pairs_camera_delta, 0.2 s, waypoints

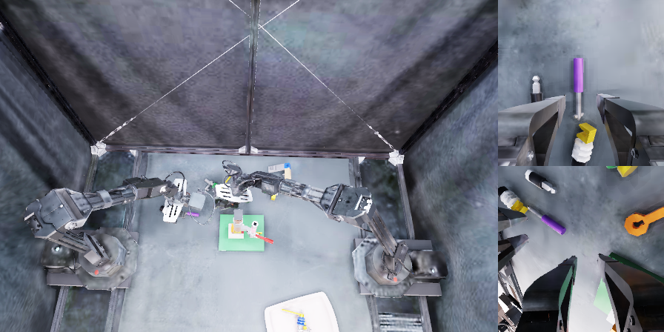R -110 145 1259, -61 47 63, 77 17 61, 20. L -228 157 1252, 23 45 86, -17 89 -42, 31. Camera 1256, 3 -42 -90

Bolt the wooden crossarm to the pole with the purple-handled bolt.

R: position x=+0 y=+0 z=+0 rotation rx=+0.0 ry=+0.0 rz=-0.1 grip=+1 | L: position x=-1 y=-1 z=-1 rotation rx=-0.1 ry=+0.2 rz=-0.3 grip=+1
